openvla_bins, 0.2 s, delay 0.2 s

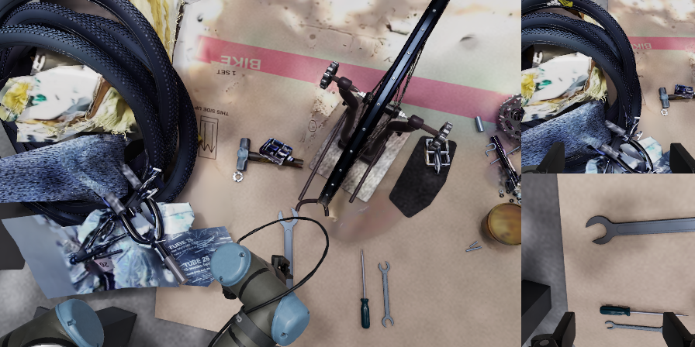R 65 294 901, 38 43 82, 15 -90 40, 73. L -497 -29 547, 24 -29 93, 96 23 -18, 87. Camera 1217, -12 -21 -97

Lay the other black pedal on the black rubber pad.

113 89 148 129 130 137 213 128 128 128 128 128 128 254
